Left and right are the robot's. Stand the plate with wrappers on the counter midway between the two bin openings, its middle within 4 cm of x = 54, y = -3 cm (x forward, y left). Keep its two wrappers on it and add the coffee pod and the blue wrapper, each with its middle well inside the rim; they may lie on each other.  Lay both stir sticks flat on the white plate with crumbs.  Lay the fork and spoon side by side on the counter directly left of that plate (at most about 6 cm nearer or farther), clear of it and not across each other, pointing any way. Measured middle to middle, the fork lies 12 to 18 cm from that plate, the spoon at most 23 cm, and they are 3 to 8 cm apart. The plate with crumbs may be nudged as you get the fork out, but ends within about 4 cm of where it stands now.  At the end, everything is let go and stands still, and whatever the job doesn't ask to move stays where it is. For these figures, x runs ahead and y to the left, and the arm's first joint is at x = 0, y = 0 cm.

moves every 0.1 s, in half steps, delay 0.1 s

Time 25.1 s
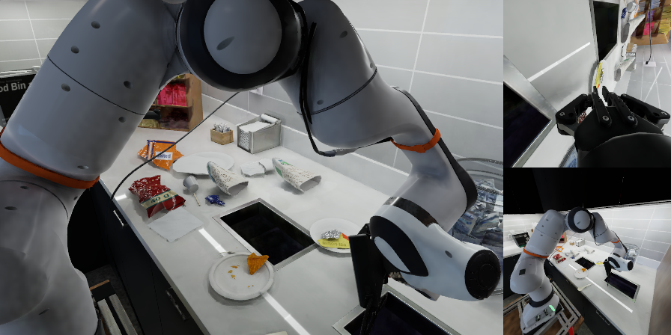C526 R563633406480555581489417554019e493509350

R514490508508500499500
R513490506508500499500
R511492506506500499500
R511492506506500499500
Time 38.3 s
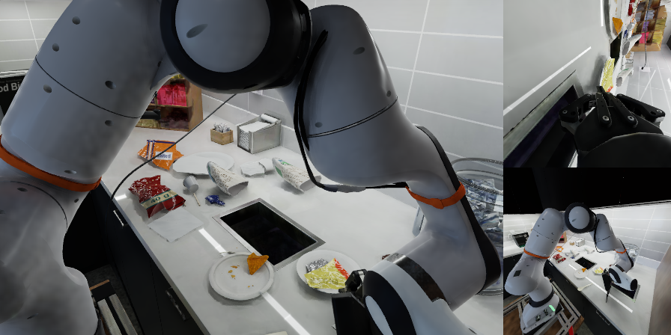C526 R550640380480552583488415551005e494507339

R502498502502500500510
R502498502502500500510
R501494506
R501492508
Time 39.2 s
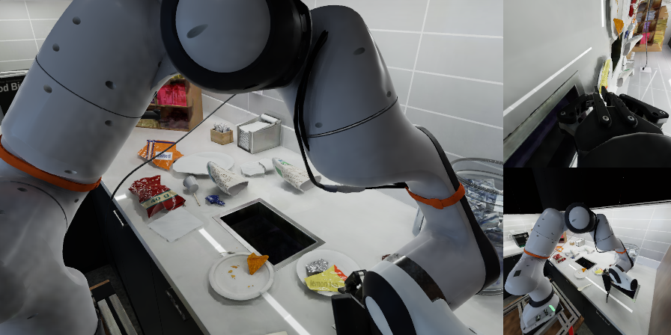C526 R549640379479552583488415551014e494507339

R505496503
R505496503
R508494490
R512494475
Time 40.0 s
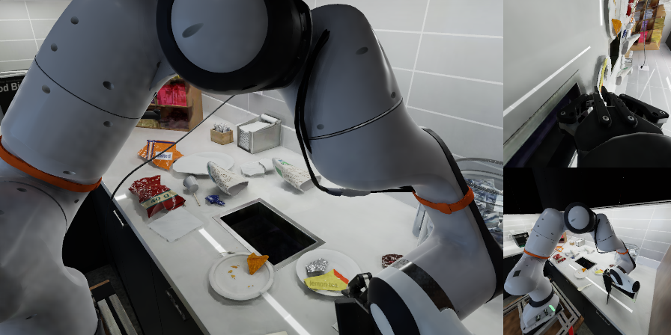C526 R551639375481552583489414550014e493506338

R490430500475498495529
R471424520460498491529
R446440536449498489527
R426454548445498486518
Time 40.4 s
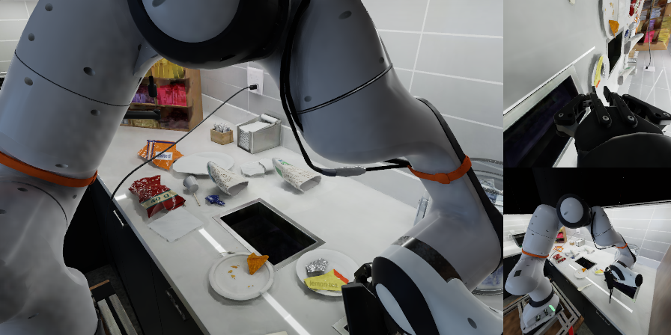C526 R552631376481563575486422561034e486499340

R410470553445500486510
R404482550445502486500
R422486529459502489500
R424488528461502489500
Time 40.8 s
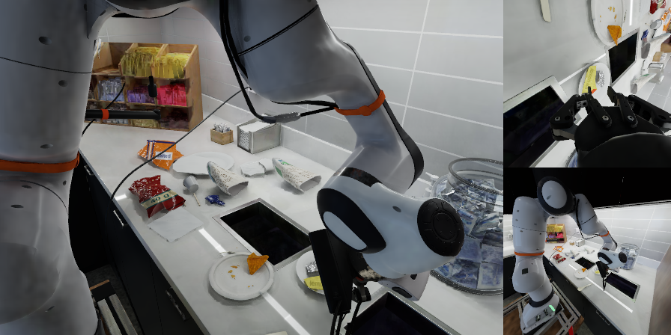C526 R541629386485581556481442579044e471489345

R427488526457502488500
R444490516465502488500
R438488530463500487500
R433488535459500485500
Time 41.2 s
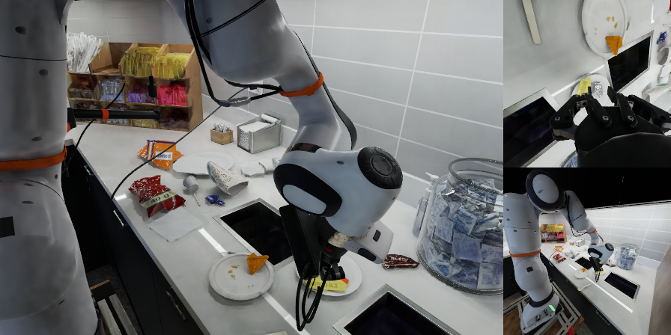C526 R532629391488591540480458588044e462484347

R425488536452500484500
R419486544450500483500
R415486546458502483500
R413486545467502484500
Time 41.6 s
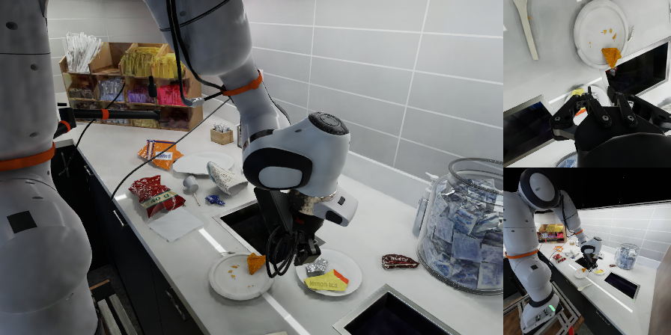C526 R522629398493599515477484596044e455482348

R429488531479502488500
R428488528490502490500
R425488526495502493500
R416490528497500494500
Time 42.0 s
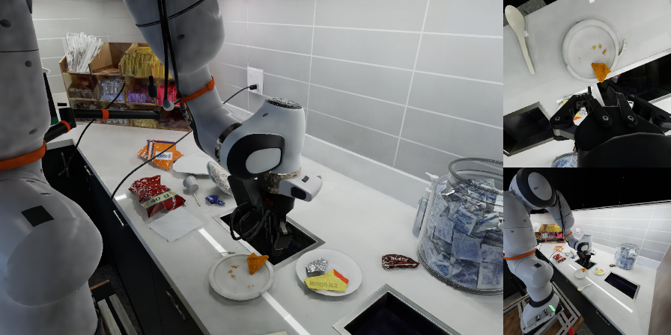C526 R510629403496600504477495597044e450481348

R433488523
R429490523
R424492520501500494500
R413494522
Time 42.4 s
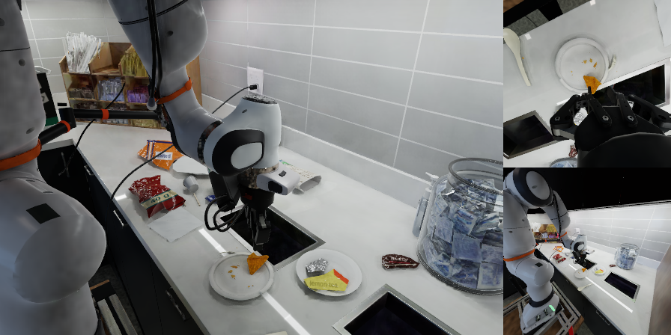C526 R500629407497600502477497597044e447480348

R428492517
R430498517501498496500
R440502515
R444504514499498496500
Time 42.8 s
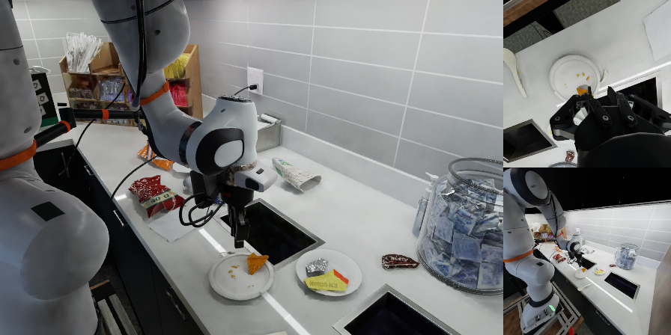C526 R489630410497600501477499597044e444479347

R448506514
R457504512
R465506510
R473506509
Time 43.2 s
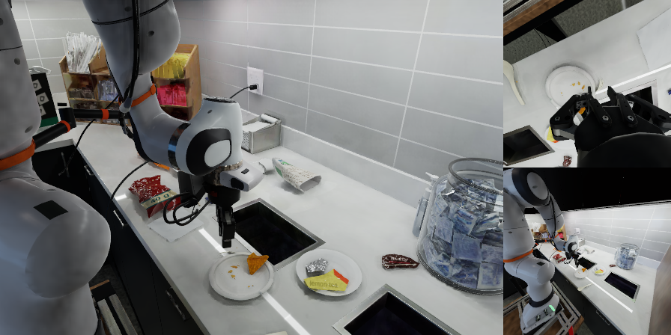C526 R483632412497600500477500597044e443479348

R477508508501500496500
R477508508
R477510508
R477510508
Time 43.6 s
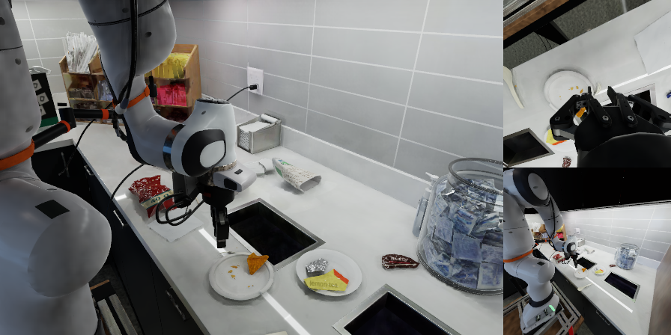C526 R480632412498600499478500598044e443479348

R479510508
R485508507
R491506506
R495504505
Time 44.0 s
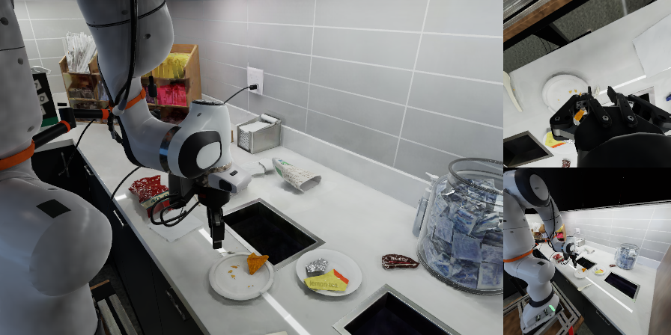C526 R478633413498600499478500598044e443479349

R497502505
R497502505
R497502505
R497502505
R497502505
R494502503
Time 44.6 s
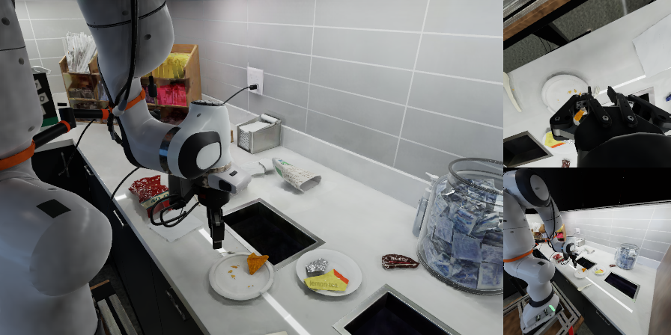C526 R478634413499600500478500598044e443480350

R494502501
hold
hold
hold
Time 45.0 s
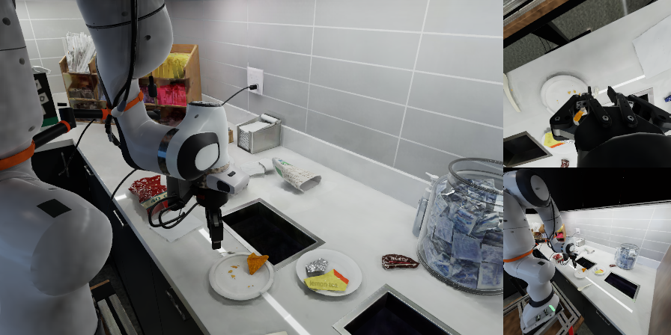C526 R477634413499600500477500597044e443480350

hold
R501514506500500498480
R504530511500500498480
R504540511498500500483
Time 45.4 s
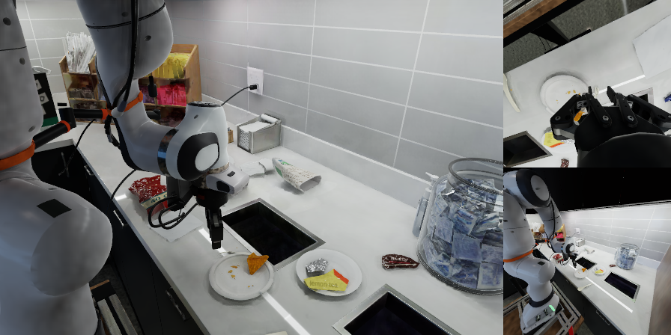C526 R478635414500600500477500597032e443480351

R504544511498500500492
R506542511
R509536515
R513532514
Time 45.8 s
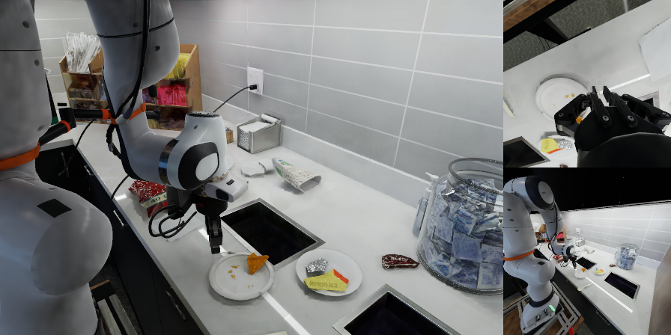C526 R477640413500600500477500597024e446482356

R517528515
R515520514
R521512512
R525506512
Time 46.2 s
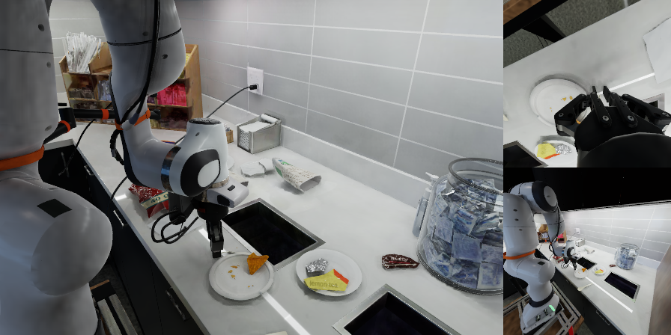C526 R478644414500600500477500597024e448484360

R527502511
R530502511
R534502508
R532502506
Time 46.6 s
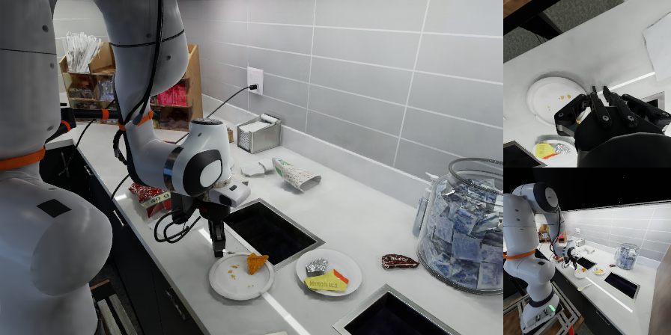C526 R479644416500600500478500598024e448484361

R527502503
R521502502
R518502501
R516500501
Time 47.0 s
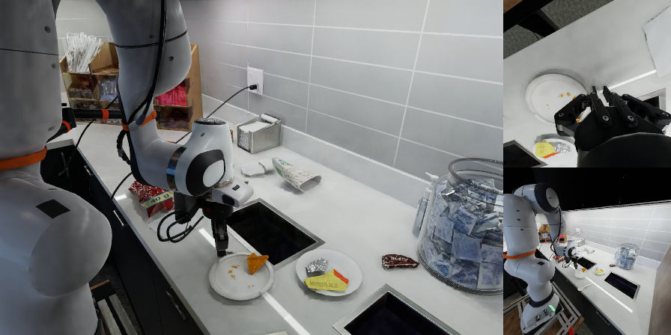C526 R480644416500600501479500598024e449485361

R516500501
R516500501
R516500499
R516500499
R516502499
R512502498
R512502498
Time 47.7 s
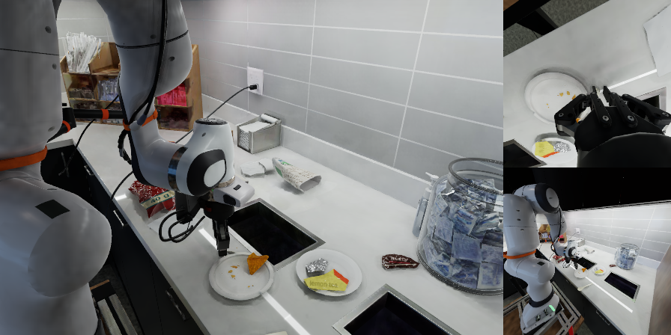C526 R481644416500600501478500598024e449485361

R510500498
R510500498
R510500498
R510500498
R510500498
R510500498
R508500499
hold
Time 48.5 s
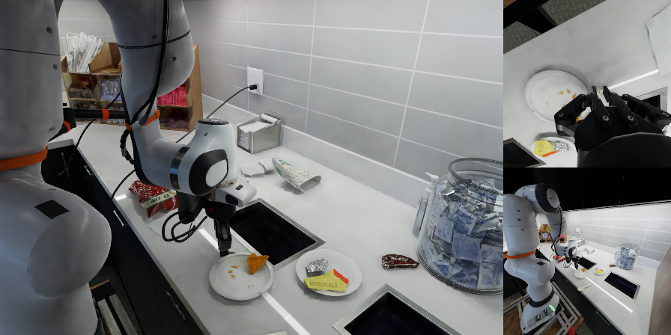C526 R482644416500600500477500597024e450485361

hold
hold
hold
hold
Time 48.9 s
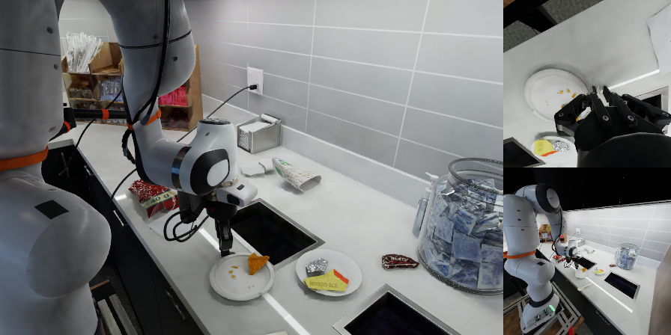C526 R483644416500600500477500597024e450485362

R498500500500500502476
R498500500500500502476
R498500500500500500478
R496502499500500500486
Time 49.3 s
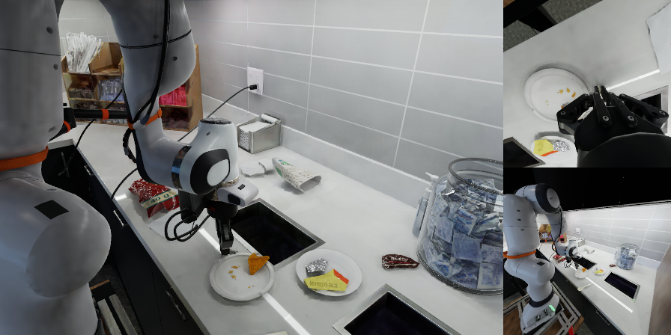C526 R483643417500600500477500597009e450485361

R493504495500500500491
R493504497500500500491
R493504497500500500491
R493504495
R493504495
R493504495
R493504495
R488498500
R483494505
R479490510500496500491
R476488513500494500491
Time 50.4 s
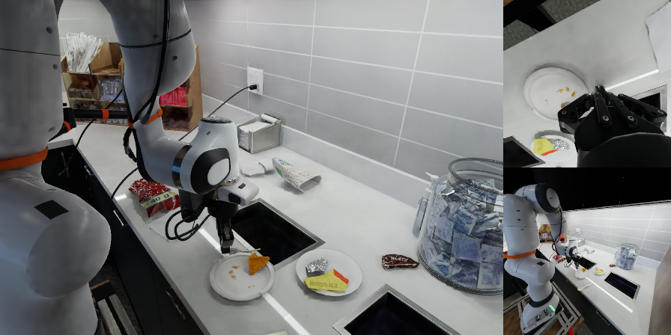C526 R483643417500600500477500597009e450485361

R472484515500484500491
R473480517500476500491
R470476516500464500491
R470472516500456500491
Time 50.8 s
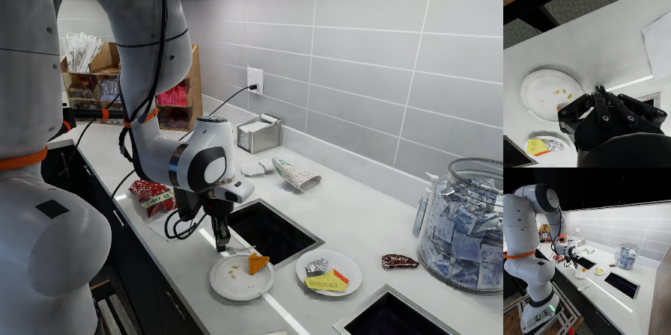C526 R479643418499600500467500595009e449485361

R467472510500452500491
R466474504502450498491
R463476497502448498491
R461480487502446498491
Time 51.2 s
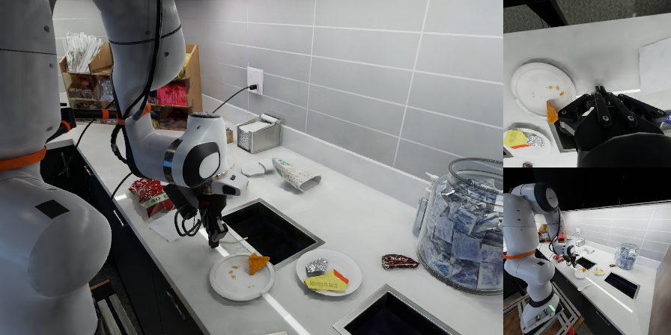C526 R474642421499600499446500584009e447484360

R460480483502446498491
R462480483502448498491
R475480484502462498491
R479480486503466495491
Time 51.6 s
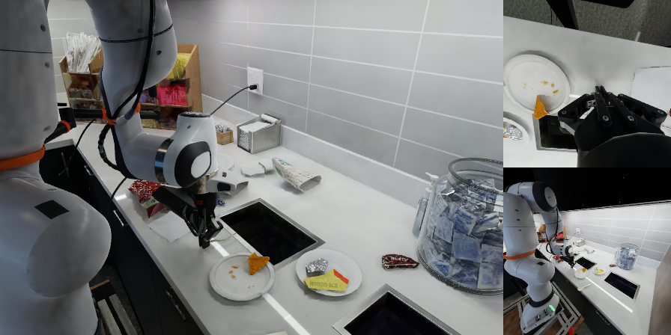C526 R468642419498600498427500568009e446483359

R483482487503468495491
R488484490503476495491
R488488492504480497491
R491490494504484497491
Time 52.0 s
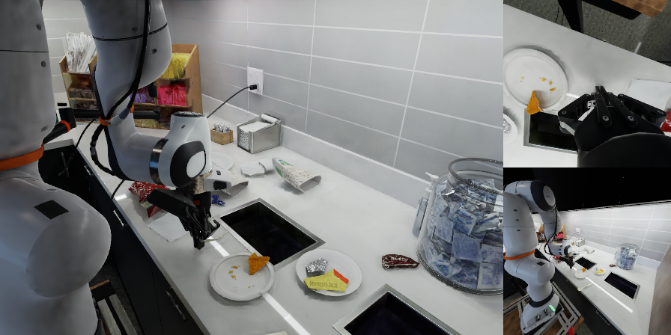C526 R466641418498600498419500558009e445483358

R493496495504488497491
R495502495506492497491
R497506496506494497491
R500504498506496497491
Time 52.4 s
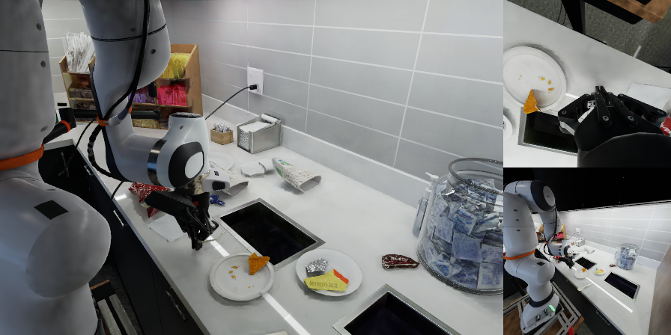C526 R465642418498600498417500555009e445483358

R500504500504496497491
R502500502504498497491
R502498502506498497491
R503498504506498497491
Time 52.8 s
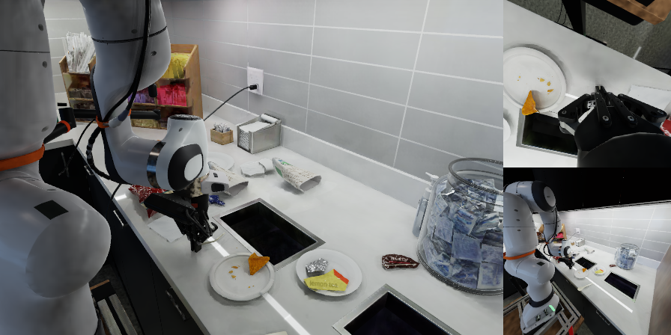C526 R465643417498600497416500555009e445483359

R503498504506498497491
R502498502
R502498502
R502496502
R502496502
R502496502
R502496502
R502496502
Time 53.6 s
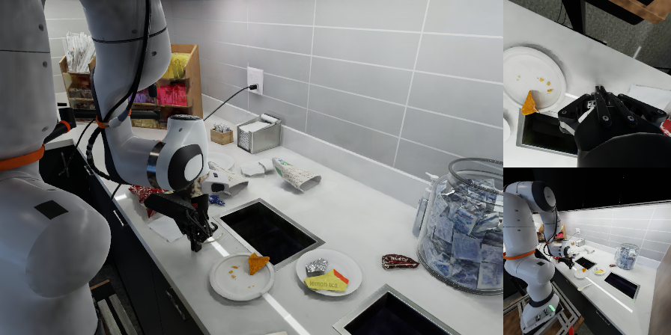C526 R465643417499600498416500554009e445483359

hold
hold
hold
R498496500
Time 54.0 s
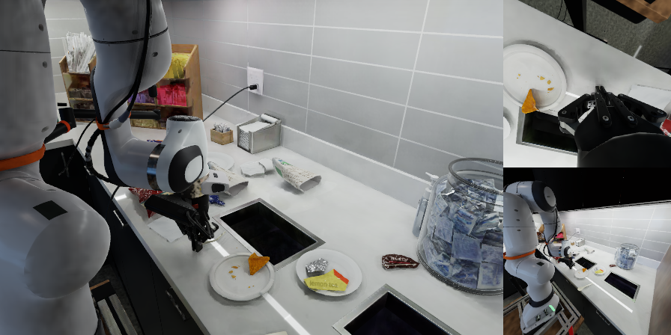C526 R465643417499600500415500553003e445483359

hold
hold
hold
hold
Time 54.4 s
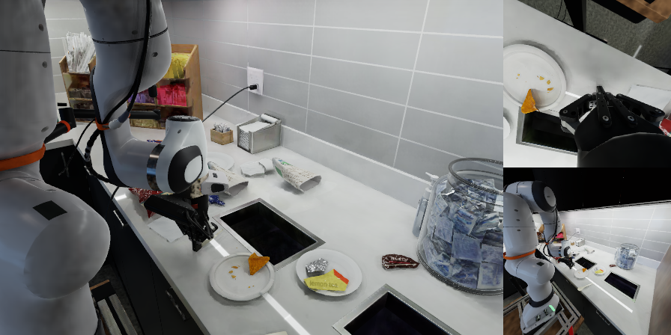C526 R465643418499600500416500554003e445483359

hold
hold
hold
hold
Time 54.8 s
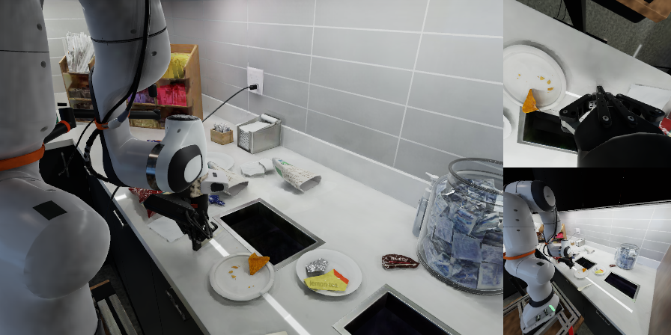C526 R465642418500600500416500554003e445483358

hold
hold
R500502500498500500517
R500502500498500500517
R500502500498500500516
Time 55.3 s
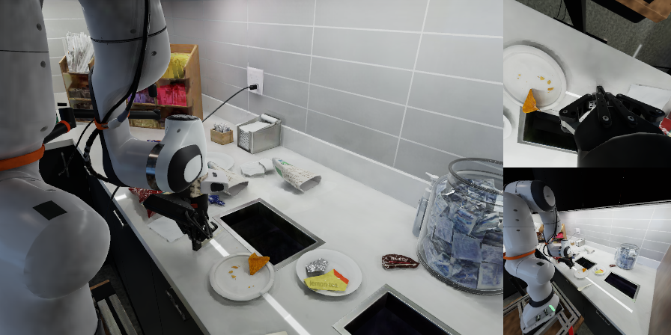C526 R465642418500600500416500554012e445483358

R500502500498500500508
hold
hold
hold
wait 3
